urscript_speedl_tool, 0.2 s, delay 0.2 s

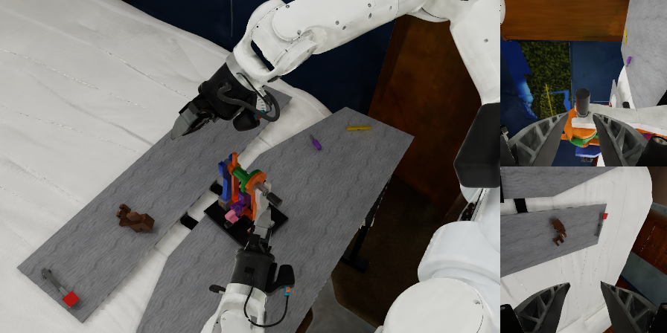R -127 569 546, -69 70 -17, -38 -55 -74, 41. L 32 736 464, 25 -6 97, 5 100 5, 28. Camera 1038, 0 78 63, 100 0 0

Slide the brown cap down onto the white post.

speedl(in_tool([0.082, -0.026, 0.231, 0.26, -0.12, -0.68]), a=5) # right
rq_move(126) # right
speedl(in_tool([0.000, 0.000, 0.000, 0.00, 0.00, 0.00]), a=5) # left
rq_move(166) # left
